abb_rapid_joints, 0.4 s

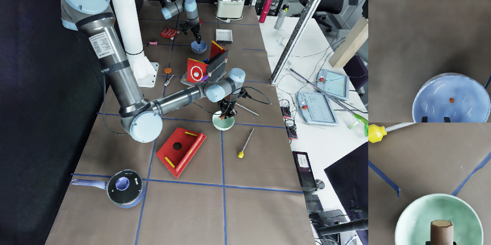R joints 57 -65 86 -83 126 1, 600 -416 100, -1 -1 -100, 66 -75 0, 26. L joints -31 -108 -115 -86 -96 -271, 422 284 118, 24 14 -96, -40 91 3, 22. Camera 404 -1125 1024, -3 57 -82, 100 7 1
T_ROB_R: MoveAbsJ [57.2,-65.3,85.8,-82.9,125.7,0.5], vmax, fine, tool0;
T_ROB_R: g_MoveTo 26.3;
T_ROB_L: MoveAbsJ [-30.9,-107.8,-115.4,-86.5,-95.6,-271.0], vmax, fine, tool0;
T_ROB_L: g_MoveTo 22.4;

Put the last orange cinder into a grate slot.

T_ROB_R: g_MoveTo 0.0;
T_ROB_L: MoveAbsJ [-31.4,-104.2,-115.1,-90.9,-96.4,-272.3], vmax, fine, tool0;
T_ROB_L: g_MoveTo 22.0;
